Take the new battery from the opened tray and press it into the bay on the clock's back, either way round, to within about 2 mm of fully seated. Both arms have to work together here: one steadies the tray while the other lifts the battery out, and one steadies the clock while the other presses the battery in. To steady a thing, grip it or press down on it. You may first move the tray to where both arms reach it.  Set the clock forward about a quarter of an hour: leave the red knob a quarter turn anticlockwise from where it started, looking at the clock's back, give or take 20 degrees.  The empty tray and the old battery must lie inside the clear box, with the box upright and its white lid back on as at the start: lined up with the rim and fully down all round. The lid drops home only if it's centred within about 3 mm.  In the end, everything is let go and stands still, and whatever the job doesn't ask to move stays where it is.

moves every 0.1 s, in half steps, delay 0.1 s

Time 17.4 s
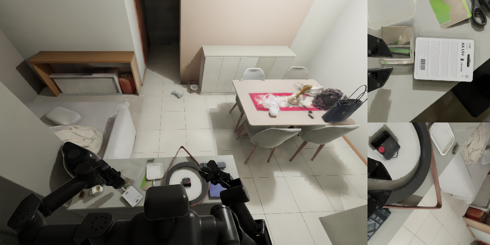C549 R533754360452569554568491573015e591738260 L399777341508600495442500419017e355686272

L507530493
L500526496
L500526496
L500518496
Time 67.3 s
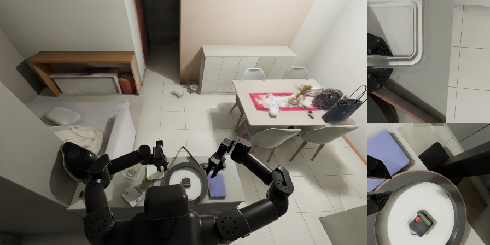C549 R547753351474591467420499560019e609683304 L466783373501600500599499512019e397704327

L500506498
hold
hold
L500502500498500500481
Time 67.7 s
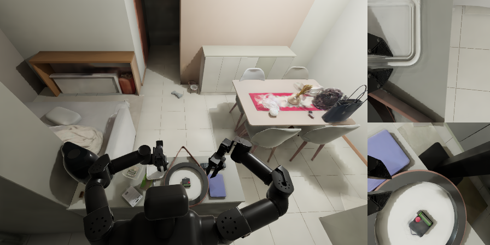C549 R547753351474591467420499560019e609683304 L466784373500600500599500512019e397704327

L500500500498500500481
L500500500500500500488
L500500500500500500490
L500500500500500500490
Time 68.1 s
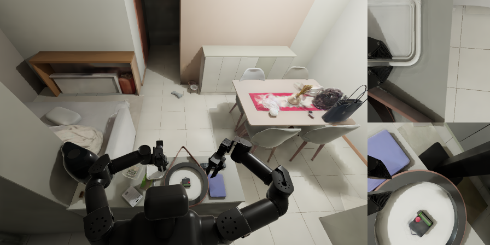C549 R547753351474591467420499560019e609683304 L466784373500600500599500512011e397704328

L500500500500500500490
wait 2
L498476500
L500454500
L501428506
L501416506e489442511
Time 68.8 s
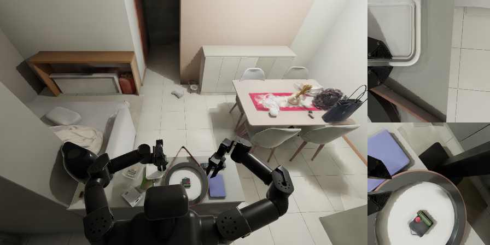C549 R547753351474591467420499560019e609683304 L466777372500600498599500512011e396701328

L488432503502504500490e479438506
L468452503504510502490
L437478488502518500490
L414494478502524500490
